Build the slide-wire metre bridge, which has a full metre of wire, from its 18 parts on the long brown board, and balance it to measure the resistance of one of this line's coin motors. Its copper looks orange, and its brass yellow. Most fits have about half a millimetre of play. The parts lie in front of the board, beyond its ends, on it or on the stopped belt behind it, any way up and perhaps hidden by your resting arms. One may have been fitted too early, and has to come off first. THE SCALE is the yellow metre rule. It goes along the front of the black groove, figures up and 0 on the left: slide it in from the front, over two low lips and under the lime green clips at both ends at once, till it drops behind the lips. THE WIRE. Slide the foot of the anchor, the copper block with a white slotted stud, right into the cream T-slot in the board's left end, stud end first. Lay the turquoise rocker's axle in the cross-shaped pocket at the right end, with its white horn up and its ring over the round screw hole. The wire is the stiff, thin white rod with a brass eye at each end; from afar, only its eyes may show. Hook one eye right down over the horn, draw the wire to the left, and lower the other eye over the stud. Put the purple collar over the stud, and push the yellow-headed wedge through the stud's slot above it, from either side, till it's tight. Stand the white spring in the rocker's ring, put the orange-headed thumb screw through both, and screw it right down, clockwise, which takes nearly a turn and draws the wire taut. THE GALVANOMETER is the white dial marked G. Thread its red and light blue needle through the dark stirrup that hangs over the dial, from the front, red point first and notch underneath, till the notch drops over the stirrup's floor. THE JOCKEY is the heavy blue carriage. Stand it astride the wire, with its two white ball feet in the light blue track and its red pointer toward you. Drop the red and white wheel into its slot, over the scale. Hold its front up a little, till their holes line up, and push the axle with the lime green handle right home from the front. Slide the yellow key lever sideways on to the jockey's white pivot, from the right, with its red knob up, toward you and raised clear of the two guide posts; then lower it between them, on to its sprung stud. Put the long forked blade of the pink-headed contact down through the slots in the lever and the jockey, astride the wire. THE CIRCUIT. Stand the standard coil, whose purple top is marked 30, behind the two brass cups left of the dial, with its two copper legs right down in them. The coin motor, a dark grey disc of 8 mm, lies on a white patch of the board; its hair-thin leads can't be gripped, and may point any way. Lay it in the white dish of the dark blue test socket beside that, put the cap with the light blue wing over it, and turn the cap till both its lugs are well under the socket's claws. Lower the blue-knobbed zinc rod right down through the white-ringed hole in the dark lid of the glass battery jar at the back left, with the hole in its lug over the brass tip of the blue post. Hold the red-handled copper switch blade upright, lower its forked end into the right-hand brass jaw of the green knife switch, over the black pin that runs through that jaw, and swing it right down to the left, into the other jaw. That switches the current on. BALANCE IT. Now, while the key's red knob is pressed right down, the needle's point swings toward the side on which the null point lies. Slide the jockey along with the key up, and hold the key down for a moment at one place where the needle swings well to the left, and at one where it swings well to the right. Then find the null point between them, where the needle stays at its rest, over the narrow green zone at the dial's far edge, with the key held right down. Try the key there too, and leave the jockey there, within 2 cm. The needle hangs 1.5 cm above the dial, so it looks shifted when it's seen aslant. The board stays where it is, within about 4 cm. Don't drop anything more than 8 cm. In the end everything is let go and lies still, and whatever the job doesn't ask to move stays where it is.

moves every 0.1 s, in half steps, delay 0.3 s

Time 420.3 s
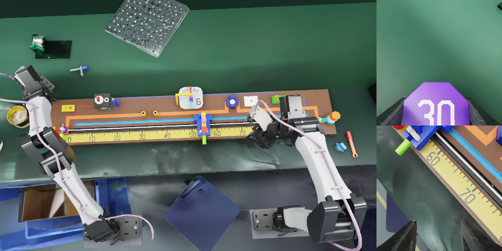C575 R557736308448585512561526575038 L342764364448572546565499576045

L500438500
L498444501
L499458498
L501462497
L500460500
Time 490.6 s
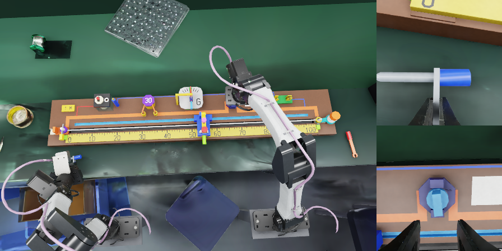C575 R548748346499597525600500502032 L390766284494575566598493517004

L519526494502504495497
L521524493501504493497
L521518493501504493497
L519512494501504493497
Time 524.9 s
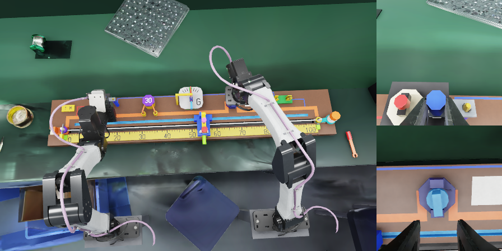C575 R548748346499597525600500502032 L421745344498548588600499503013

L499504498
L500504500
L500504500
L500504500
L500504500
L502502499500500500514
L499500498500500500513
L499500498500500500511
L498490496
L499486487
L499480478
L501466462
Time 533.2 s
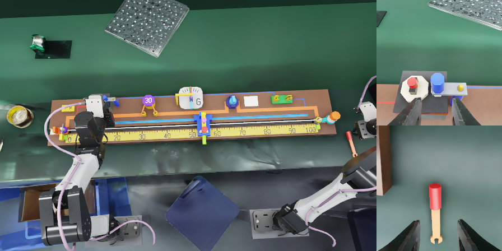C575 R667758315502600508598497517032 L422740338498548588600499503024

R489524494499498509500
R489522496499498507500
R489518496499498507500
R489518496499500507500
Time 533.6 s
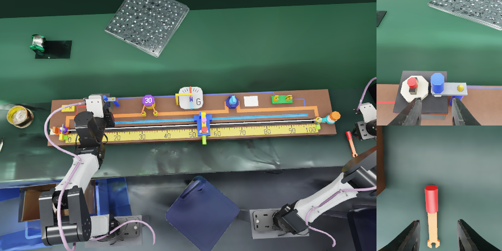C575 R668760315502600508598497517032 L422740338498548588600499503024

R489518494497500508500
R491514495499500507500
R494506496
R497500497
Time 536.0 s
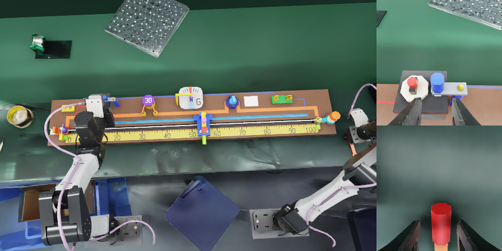C575 R666772313497600506598502518032 L422740338498548588600499503025

hold
hold
hold
hold
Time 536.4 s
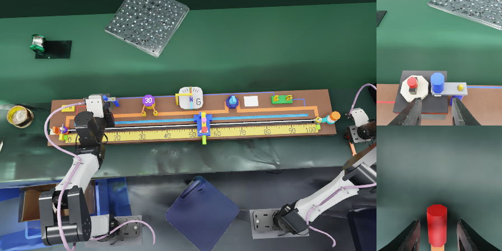C575 R667773314498600507598501517032 L422740338498548588600499503025

hold
R498500501500500500468
R500500500500500500468
R500500500500500500487
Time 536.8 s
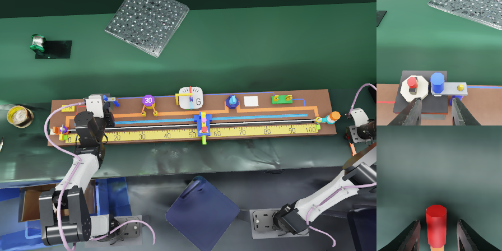C575 R667773314498600506599501517032 L422740338498548588600499503025

R500500500500500500487
R500500500500500500487
R500470500
R499440498
R500440500
R501448502
R500460500
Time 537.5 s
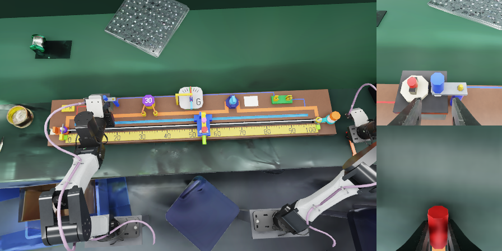C575 R666772314498600506599501517014 L422740338498548588600499503025

R500464500
R501464502
R503464503505500496490
R504464505505500496490
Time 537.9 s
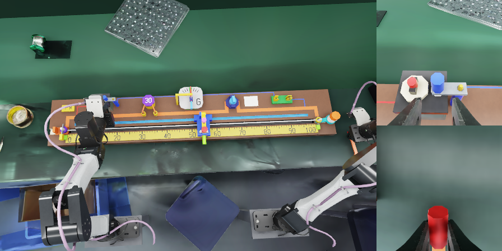C575 R666770314497600504599503517014 L422740338498548588600499503025

R505468507507500495490
R505476507505500496490
R503490503
hold
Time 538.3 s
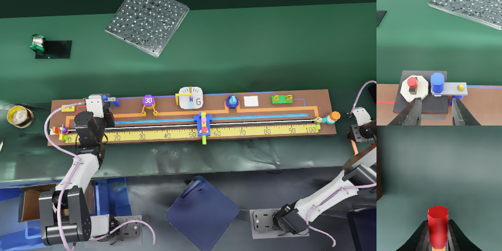C575 R666768313497600505599502517014 L422740338498548588600499503025

R500508500
R497508499
R500508500
R500508500
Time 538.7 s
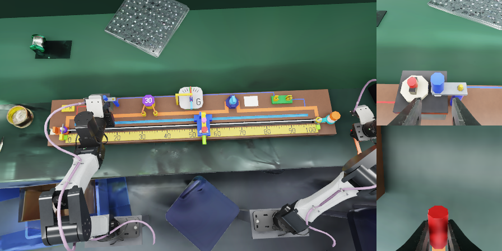C575 R666764314499600507599500517014 L422740338498548588600499503025

R497508499
R498506501
R500506500
R499506498
R498506501
R491470499502500499490
R485434500506502498490
R479392511511504495490
R475354524520504491490
R474334535528506488490
R468336538530508489490
R461354552534510492490
R456370569538512492490
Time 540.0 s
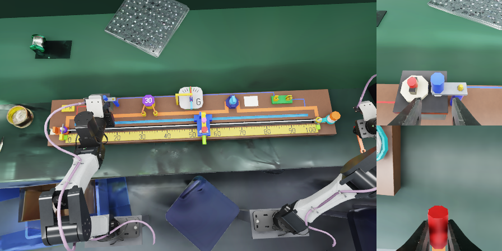C575 R664752316502599511599497516014 L422740338498548588600499503025

R449398574541512495490
R447416575546510495490
R463434560541510495490
R465448561544510496490
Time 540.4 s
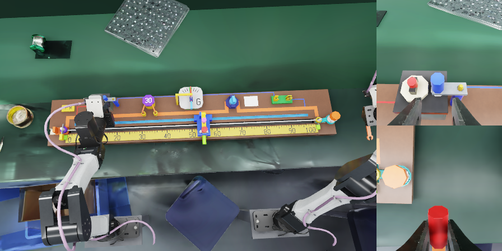C575 R659731325508596526599488511014 L422740338498548588600499503025

R466454572549510496490
R471462565542506497490
R465458576549504496490
R467456584555504496490
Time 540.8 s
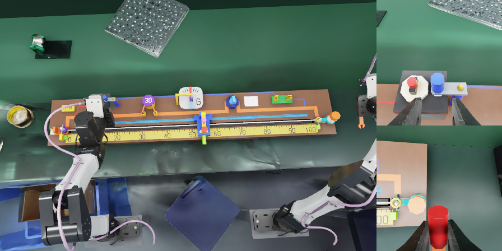C575 R652724332510591539599486506014 L422740338498548588600499503025

R471460569549504496490
R469454579551502498490
R467448586558502499490
R473450573551502498490
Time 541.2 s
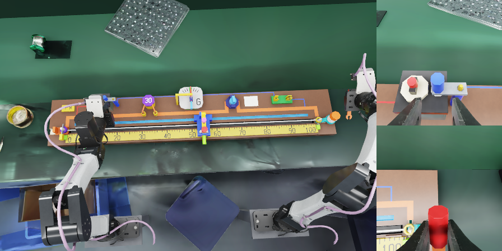C575 R643725342510583554599487501014 L422740338498548588600499503025

R466452578553500501490
R465448585558498503490
R474448570551498502490
R466454573554496503490
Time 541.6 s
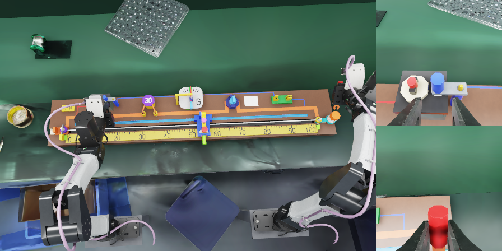C575 R637726351509574567599489499014 L422740338498548588600499503025

R462456579556496504490
R471462565547496504490
R467478569546494506490
R468494573549492507490
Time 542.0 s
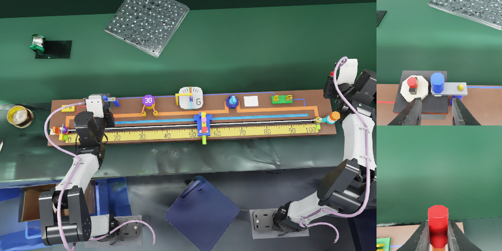C575 R631725360506561579600493498014 L422740338498548588600499503025

R477504558540494507490
R475524552534494507490
R479524548535494505490
R482520545534494503490
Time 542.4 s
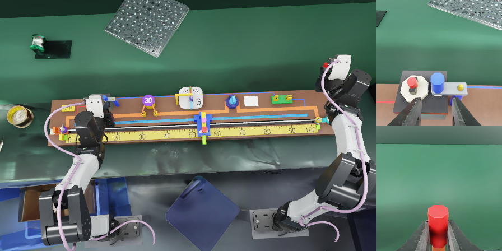C575 R624726368501547588600497500014 L422740338498548588600499503025

R485538530529494503490
R489540520527496502490
R495534513526498500490
R495526513523498499490
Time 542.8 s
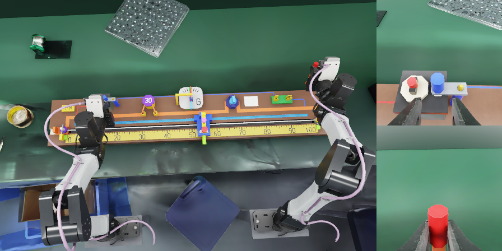C575 R621734373497540592600501502014 L422740338498548588600499503025

R497504512521498498490
R499498507518498497490
R500498504515498495490
R501508502514498496490
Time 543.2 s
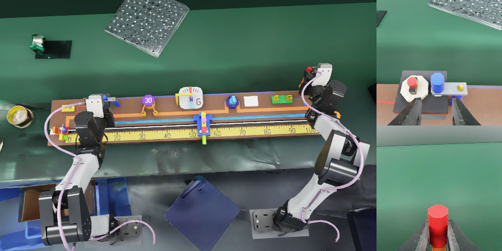C575 R619745375496536593600504503014 L422740338498548588600499503025

R502516499512498497490
R503518497510500498490
R504512498510500498490
R506508499510500498490
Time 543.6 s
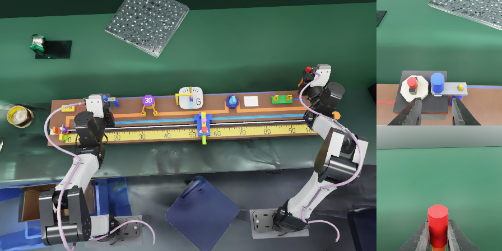C575 R619746375495532595600503504014 L422740338498548588600499503025

R506508499510500498490
R506504498510500498490
R506502498510500498490
R506498499509500496490
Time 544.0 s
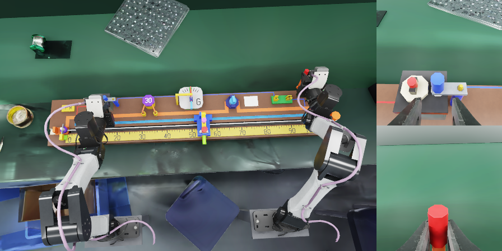C575 R619749375495532595600503505014 L422740338498548588600499503025

R507496501509502496490
R506496499507502497490
R508496499507502497490
R508498499507502497490
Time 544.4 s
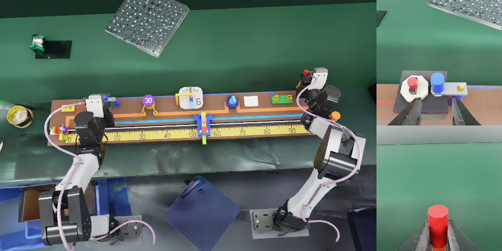C575 R619750374494532595600503505014 L422740338498548587600499503025

R507496501506500498490
R503494503
R503492501
R503494501
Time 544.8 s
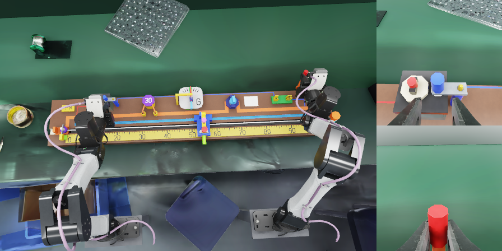C575 R619750374495530595600502505014 L422740338498548587600499503025

R503496501
hold
hold
R502498488500500500509
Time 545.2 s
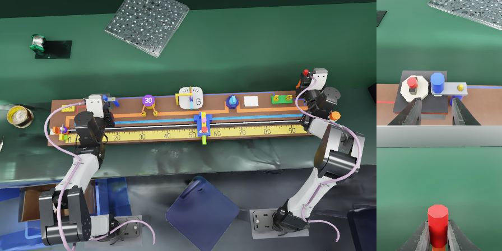C575 R619750375495529596600502505014 L422740338498548587600499503025

R501498478
R500498474
R499490478
R499484483497500497500
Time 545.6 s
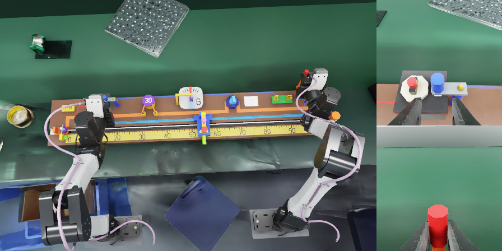C575 R619751374494529596600502505014 L422740338498548587600499503025

R501490482486500497500
R497492484480500498500
R496496486473500498500
R497498488471502497500
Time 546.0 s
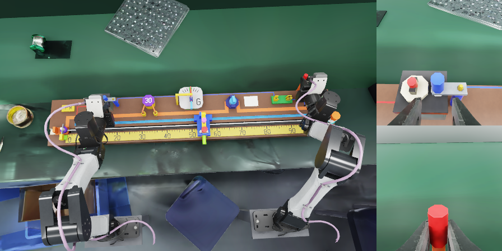C575 R619752371494530595600502505015 L422740338498548587600499503025

R500498489469502498500
R498500486467502499500
R500504480466502497500
R500504480464504498500
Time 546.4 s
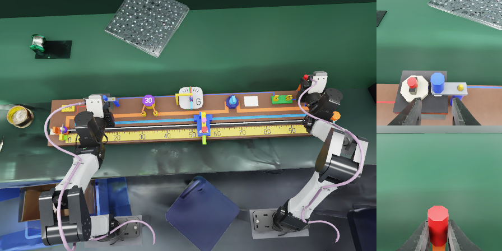C575 R619752370493538592600502506015 L422740338498548587600499503025

R499502478463504496500
R501502478462504497500
R500502476461504495500
R500502474461504495500
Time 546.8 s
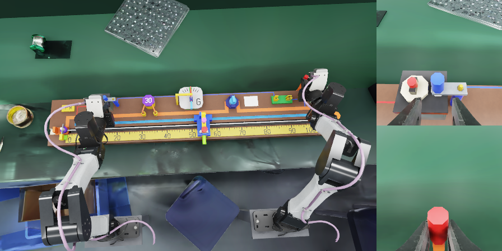C575 R619753370493549587600503507015 L422740338498548587600499503025

R501500471461504495500
R500500470461504495500
R500500470461502495500
R497500468461502495500
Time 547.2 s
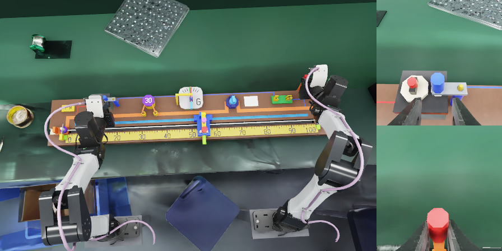C575 R619753370493560580600503506015 L422740338498548587600499503025

R495504469461502495500
R493512468459502496500
R490518467457500497500
R489528465456500499500
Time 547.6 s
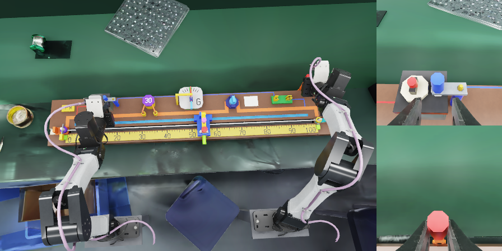C575 R620751369495570572600502505015 L422740338498548587600499503025

R490532463454500500500
R489532459452500499500
R487532455452500499500
R488530451449500498500
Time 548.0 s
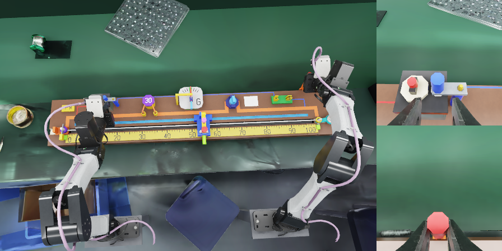C575 R621748370496577564600501504015 L422740338498548587600499503025

R489530448449500498500
R488530446449500498500
R489532444447500499500
R490528441447500499500
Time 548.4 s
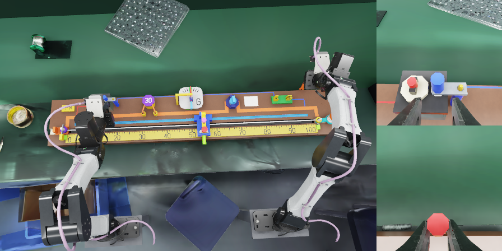C575 R621748370497584554600501504015 L422740338498548587600499503025

R489526439447500499500
R489524435445500500500
R488522431443500499500
R489522433452500499500
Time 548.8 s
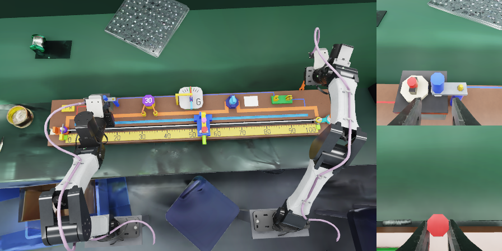C575 R621749371497590544600501504015 L422740338498548587600499503025

R485524430458500499500
R484524428462500499500
R485522435467500499500
R486520443471500499500
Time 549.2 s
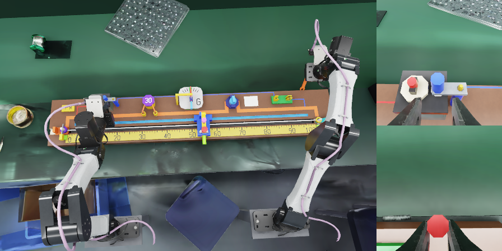C575 R621749371498594534600501504015 L422740338498548587600499503025

R486520447472500501500
R486518447473500503500
R489516455477500503500
R490512467484500503500
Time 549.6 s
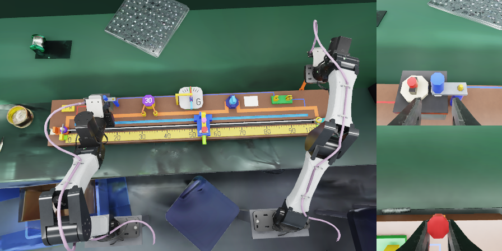C575 R621749369499595530600500503015 L422740338498548587600499503025

R492510477488500503500
R493508483493498503500
R494506492
R496506495
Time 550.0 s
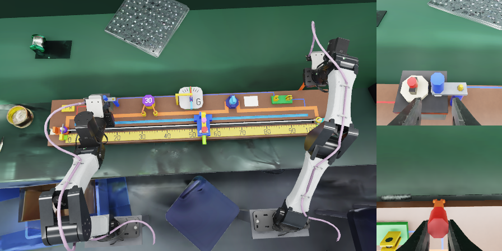C575 R620750364499597522600500503015 L422740338498548587600499503025

R496506495
R497506497
R498506496
R498506496
R498506496
R497506497
R498506496
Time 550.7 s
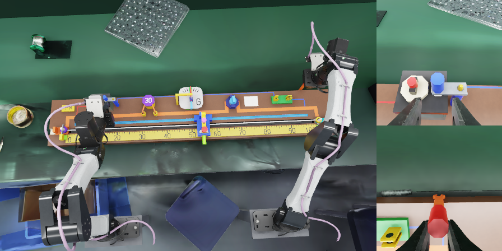C575 R620751363499598521600500504015 L422740338498548587600499503025

R498506496
R497506499
R497506499
R498504501
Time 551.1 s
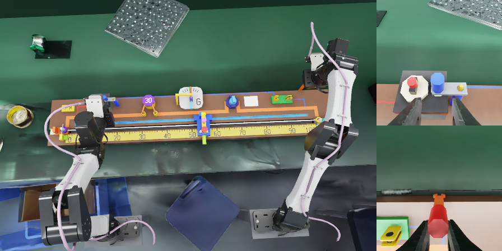C575 R620751363499598521600500504015 L422740338498548587600499503025

R498504501
R498504501
R498504501
R498504501
R498504501
R499506507498502501490
R497506514
R499478518510502502487
R500452520520502502487
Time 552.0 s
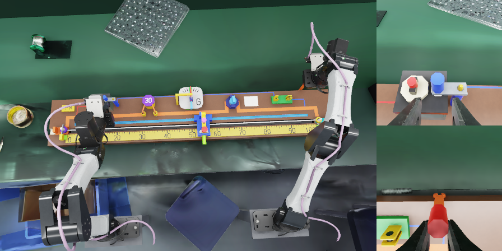C575 R620751363499598520600500504014 L422740338498548587600499503025

R500452520522502501487
R500454520520502502490
R501454522520502500490
R501454522518502501490
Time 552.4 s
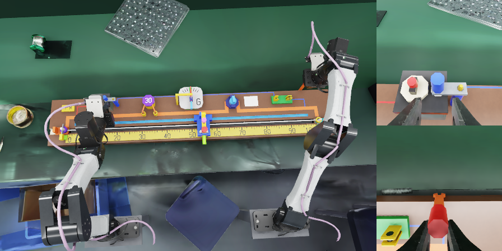C575 R620751363498598520600501504014 L422740338498548587600499503025

R501454522517502499490
R501454522517502499490
R505454522518502497490
R508456523517502495490
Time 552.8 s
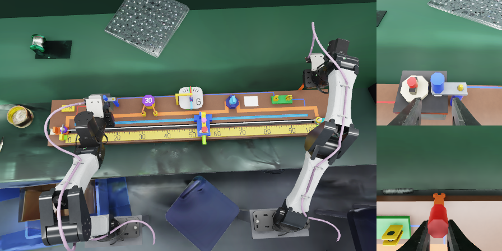C575 R620751363497598520600502504014 L422740338498548587600499503025

R511456519517500493490
R511462519515500494490
R509474516511500495490
R508490509507500495490
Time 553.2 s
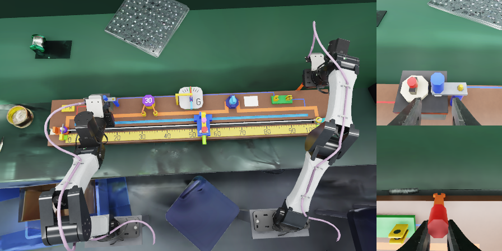C575 R619750363495598521600505503014 L422740338498548587600499503025

R507500506
R506500504
R504502498
R503504497
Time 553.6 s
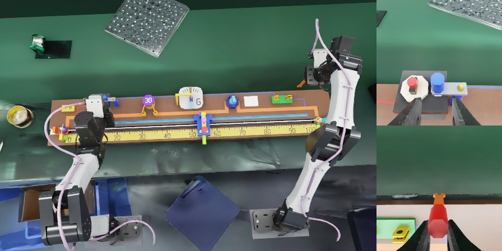C575 R619745365497596527600503503014 L422740338498548587600499503025

R503504497
R501504497
R501504497
R499504498
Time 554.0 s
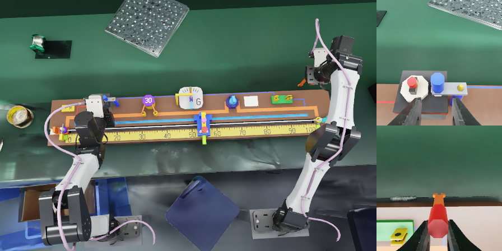C575 R620745366498596528600501503014 L422740338498548587600499503025

R499504498
R498504496
R499504498
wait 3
R488478488
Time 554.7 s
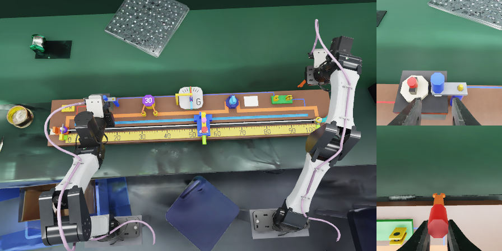C575 R620746365498596527600501503014 L422740338498548587600499503025

R475460478
R457444462
R443432455500498500490
R440442452
R449460459
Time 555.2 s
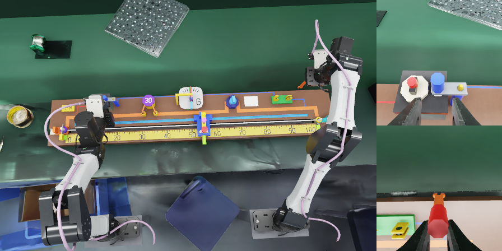C575 R619743363498596527600501503014 L422740338498548587600499503025

R462482462
R472494471
R481498480
R481498486
